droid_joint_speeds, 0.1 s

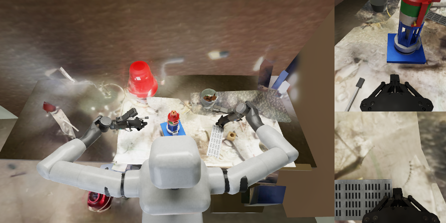R joints 76 66 -96 -78 34 18 56, 444 -332 9, 14 40 -91, 94 -33 0, 0. L joints -87 76 110 -105 -63 0 -39, 404 154 123, 26 -83 -50, -95 -30 0, 0. Camera -124 25 1135, 52 -1 -86, -3 -100 -1

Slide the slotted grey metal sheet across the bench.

[-0.01, 0.09, -0.02, -0.21, -0.01, -0.04, -0.02, 1.00, 0.00, 0.00, 0.00, 0.00, 0.00, 0.00, 0.00, 1.00]
